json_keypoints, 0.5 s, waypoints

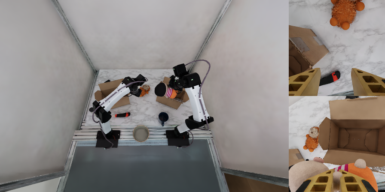R 286 -213 350, 47 9 -88, -32 -91 -26, 4. L 301 63 228, 34 -1 -94, -38 -92 -13, 40. Camera -157 1 984, 49 -1 -87, -1 -100 1
{"right": {"points": [229.9, -223.9, 455.1, 289.8, -202.0, 352.7, 282.2, -223.9, 346.4]}, "left": {"points": [260.1, 64.2, 340.6, 289.3, 35.9, 223.7, 312.1, 91.1, 231.6]}}

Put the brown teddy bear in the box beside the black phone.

{"right": {"points": [271.6, -266.3, 430.2, 346.2, -256.7, 336.2, 338.7, -274.3, 330.5]}, "left": {"points": [274.3, 29.5, 309.5, 300.8, 11.6, 190.0, 328.6, 63.5, 203.7]}}
